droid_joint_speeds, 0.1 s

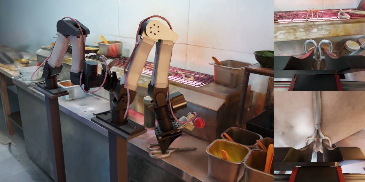R joints -28 112 16 23 3 7, 165 -379 -4, 23 -17 -96, -58 -82 1, 33. L joints -72 121 28 84 -67 -8, 250 13 166, 99 -9 -6, -9 -100 0, 39. Camera -578 -1022 575, 64 70 -32, 74 -68 0

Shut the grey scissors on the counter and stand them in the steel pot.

[-0.03, -0.01, -0.01, -0.24, -0.03, 0.00, 0.64, 0.00, -0.01, 0.00, 0.02, 0.00, 0.01, 0.53]
